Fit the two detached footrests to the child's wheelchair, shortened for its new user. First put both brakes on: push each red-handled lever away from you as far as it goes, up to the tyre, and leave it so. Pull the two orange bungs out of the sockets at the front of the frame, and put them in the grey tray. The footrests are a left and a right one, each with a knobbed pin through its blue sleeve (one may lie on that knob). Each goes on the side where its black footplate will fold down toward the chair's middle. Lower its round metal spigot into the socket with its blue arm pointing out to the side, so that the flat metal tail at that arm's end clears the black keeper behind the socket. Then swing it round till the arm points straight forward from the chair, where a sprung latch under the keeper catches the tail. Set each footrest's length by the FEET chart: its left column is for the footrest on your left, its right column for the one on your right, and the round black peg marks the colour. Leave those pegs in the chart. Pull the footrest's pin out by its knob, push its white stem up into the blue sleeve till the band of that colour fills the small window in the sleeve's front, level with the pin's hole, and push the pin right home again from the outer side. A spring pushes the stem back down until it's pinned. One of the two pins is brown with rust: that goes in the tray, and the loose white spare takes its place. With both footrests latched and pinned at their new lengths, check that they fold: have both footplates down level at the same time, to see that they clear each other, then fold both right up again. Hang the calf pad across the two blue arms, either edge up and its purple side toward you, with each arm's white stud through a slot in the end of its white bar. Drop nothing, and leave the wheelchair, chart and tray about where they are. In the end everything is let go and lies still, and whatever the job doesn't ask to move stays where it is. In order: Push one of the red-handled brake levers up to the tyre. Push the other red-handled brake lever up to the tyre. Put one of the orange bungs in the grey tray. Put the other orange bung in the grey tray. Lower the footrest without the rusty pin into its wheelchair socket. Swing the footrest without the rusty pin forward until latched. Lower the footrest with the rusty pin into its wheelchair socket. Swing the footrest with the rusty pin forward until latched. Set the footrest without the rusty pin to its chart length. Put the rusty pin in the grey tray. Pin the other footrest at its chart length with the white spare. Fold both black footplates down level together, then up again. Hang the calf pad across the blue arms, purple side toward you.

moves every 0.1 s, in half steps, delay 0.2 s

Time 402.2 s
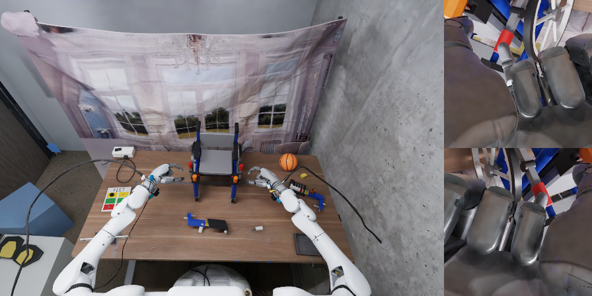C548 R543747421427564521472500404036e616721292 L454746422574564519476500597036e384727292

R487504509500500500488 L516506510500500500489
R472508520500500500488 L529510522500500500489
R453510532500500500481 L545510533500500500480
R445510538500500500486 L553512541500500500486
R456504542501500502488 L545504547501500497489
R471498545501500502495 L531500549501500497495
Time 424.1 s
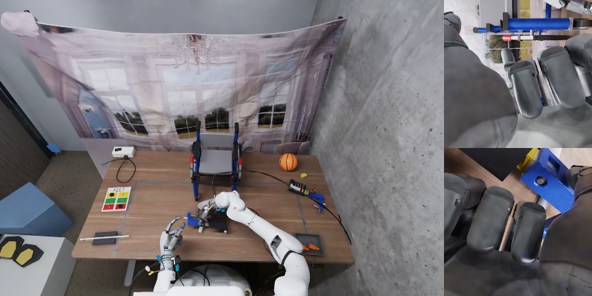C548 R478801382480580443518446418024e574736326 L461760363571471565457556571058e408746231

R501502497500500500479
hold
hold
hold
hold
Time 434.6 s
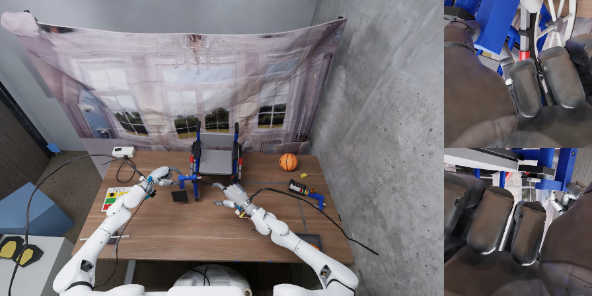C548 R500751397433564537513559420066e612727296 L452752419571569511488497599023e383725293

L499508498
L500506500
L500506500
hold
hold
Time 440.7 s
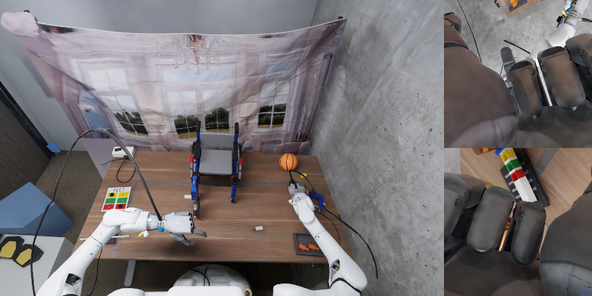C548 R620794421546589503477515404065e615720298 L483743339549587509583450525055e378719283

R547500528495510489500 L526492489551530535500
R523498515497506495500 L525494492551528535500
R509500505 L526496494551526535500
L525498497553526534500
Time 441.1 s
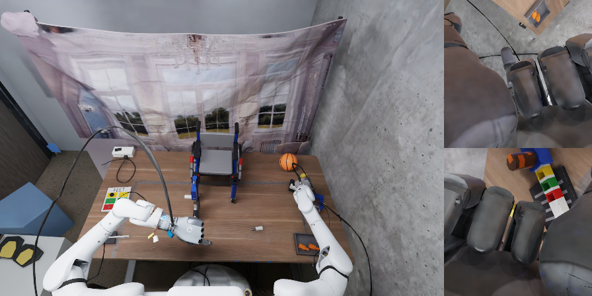C548 R632794428554584495471514405065e609722308 L487743336533591527594467496055e379716294

L525498497553524534500
L525500501554522533500e529456577
L525500501554522533500e538454582
L522502505555520535500
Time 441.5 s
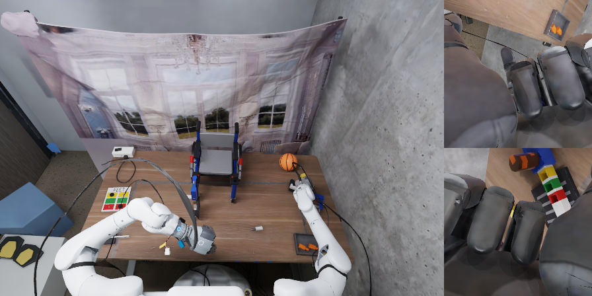C548 R633794429555584494470513406065e608722309 L492744336515580558596502473055e385711310

L524504504554520533500
L523506502553520532500
L524508499552518532500
L518508496540516527500e581446569
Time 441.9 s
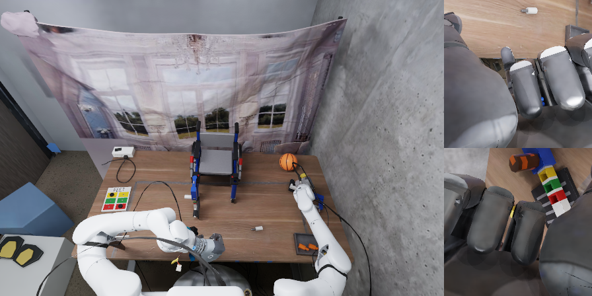C548 R633794429555583494470513406065e608722309 L495744339507558581590532469055e394704325

L514510493529514522500e565442550
L502506499516506514500
L499504498505502506500
hold
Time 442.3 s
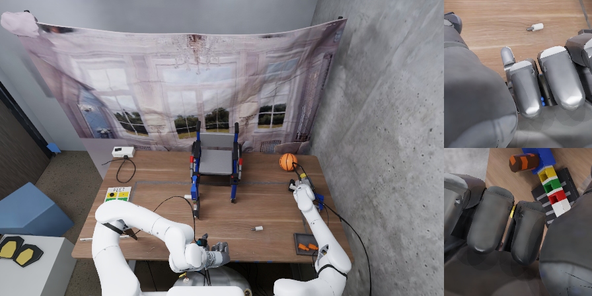C548 R633794429555583494470513406065e608722309 L499745340508533594579556474055e409697338

hold
hold
R503508514500500500492
R504518527500500500492
R505532547501500502481
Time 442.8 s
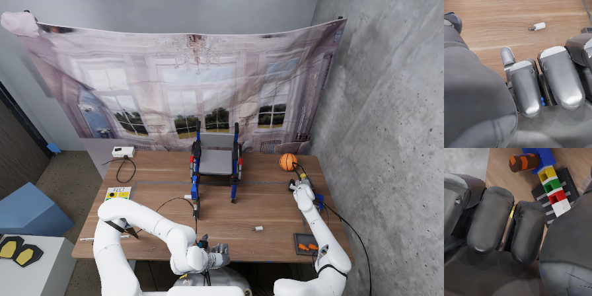C548 R633795429555583494470513406063e607722311 L499746339508531595577558474055e411695340

R509540558500500500484
R517542543500502500490
R521536525
R528532506
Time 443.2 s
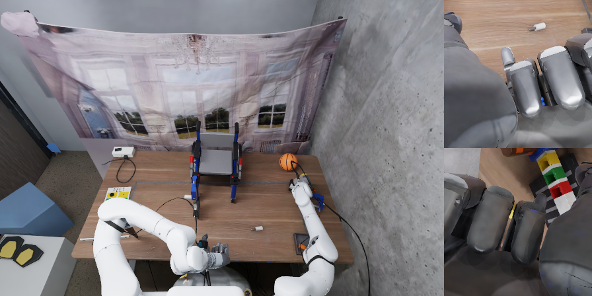C548 R634802438555583494470513405039e599724320 L499746339508531595577558474055e411695340

R522528500
R514514497500500500464
R504504500500500500464
R501498502500500500487
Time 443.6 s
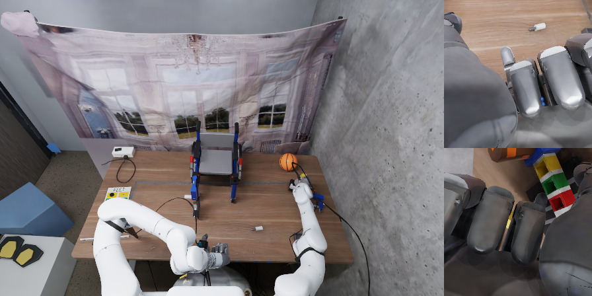C548 R638808439555583494470513406026e592723327 L499746339508531595577558475055e411695340

R501498502500500500487
R501498502500500500487
hold
hold
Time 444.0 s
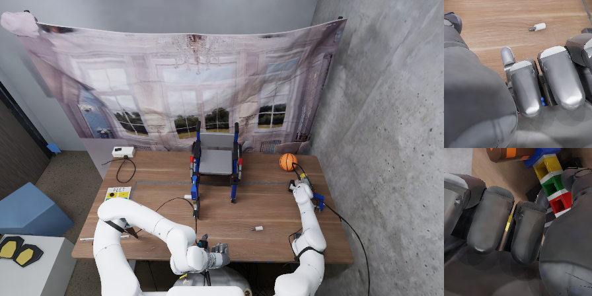C548 R639808439555583494470513406015e591723327 L499746339508531595577558475055e411695340

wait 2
R499480503 L499496503
R499460503 L498492505
R482438491499504512490 L493476517500500500494e477446494
R462428477495510522490 L488464526500500500494e466424490
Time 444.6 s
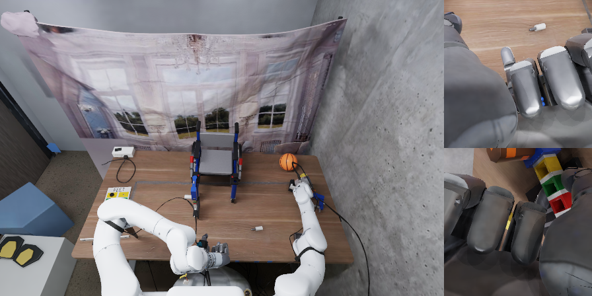C548 R638806439555583493470512405015e593722326 L499745340508531595577558475055e411693340

R428432462489516537490 L487460533
R403444452485520550490 L490468525
R394448448483522555490 L497482513
R399446445483524555490 L501492506e490468494
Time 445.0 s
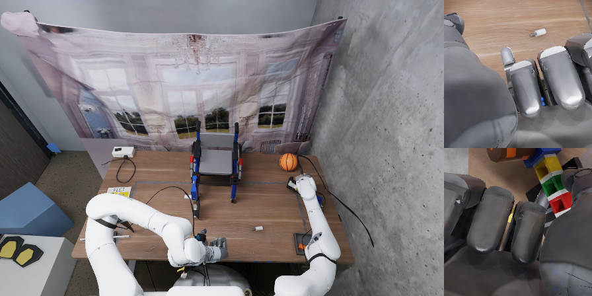C548 R631796434540590484461502408015e601720320 L497740343508532595577558474052e407685338

R399446445480524554490 Le490466494
R398448443477522554490
R396448442477522554490
R391448442476520554490
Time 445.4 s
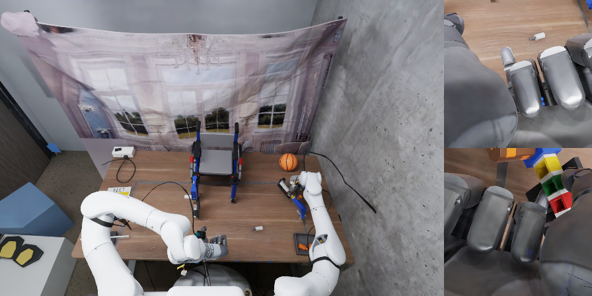C548 R606785420493593465452466419015e604719317 L497738345508531595577558475052e405679337

R390450440473518554490e513486494
R389450441471518554490e514484493 Le493480495
R397454440468516549490 Le493478495
R389458439467514550490 L496498502
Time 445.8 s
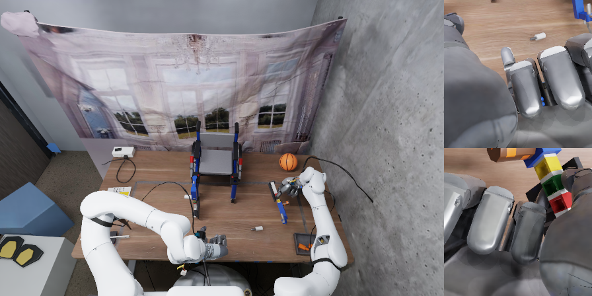C548 R583775408452574453461434436015e606718316 L497738344508531595577558474052e405678337

R386462440464512549490
R386464440462510550490
R383468444461508548490
R379474444459508549490
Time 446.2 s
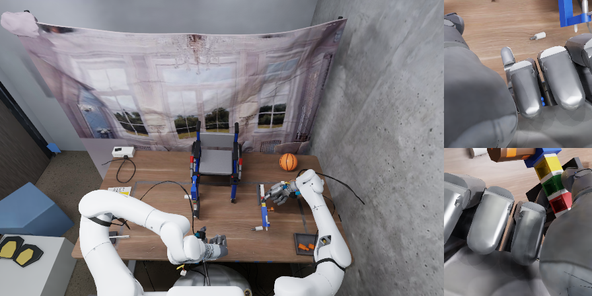C548 R560766397425538445485411458015e607717315 L496738344508531595577558475052e405676337

R371482450459506549490 Le496486496
R368486454458506550490e469544504 Le496486496
R365490462457506548490e461542511
R372504467454504543490
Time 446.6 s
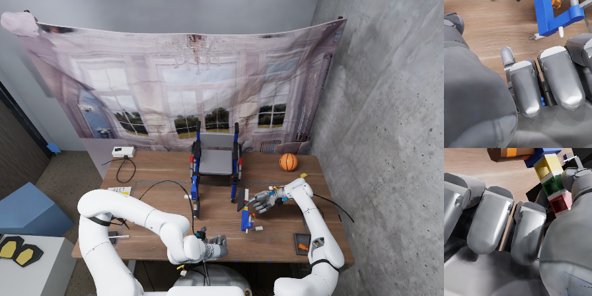C548 R535760387416494446517403484015e603723316 L497738344508531595577558474052e405675337

R385506470461502539490
R401504475466502535490
R435500485477502525490e470522506
R455498491484502517490e484506508
